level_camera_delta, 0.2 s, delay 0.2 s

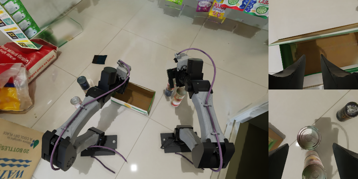R 220 702 450, -18 65 74, 96 -5 29, 83. L -64 728 434, 47 56 68, 82 1 -57, 27. Camera 900, -1 88 48, 100 2 0

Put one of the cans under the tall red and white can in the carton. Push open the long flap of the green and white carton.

R497494500503498500499 L515509497502506498499
